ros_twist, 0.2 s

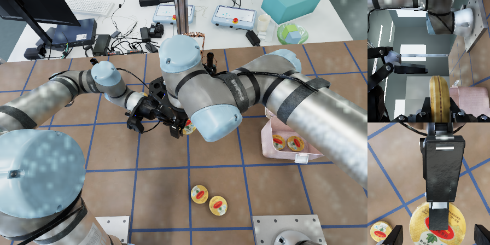R 421 1 251, -1 0 -100, 88 -47 0, 88. L 427 13 239, -47 -88 0, -1 0 -100, 22. Camera 183 -16 789, 41 4 -91, -2 -100 -5

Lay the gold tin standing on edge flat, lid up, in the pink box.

right_twist: {linear: {x: 0.000, y: 0.000, z: -0.010}, angular: {x: 0.00, y: 0.00, z: 0.00}}
right_gripper: {position: 0.088}
left_twist: {linear: {x: 0.000, y: 0.000, z: 0.000}, angular: {x: 0.00, y: 0.00, z: 0.00}}
left_gripper: {position: 0.000}
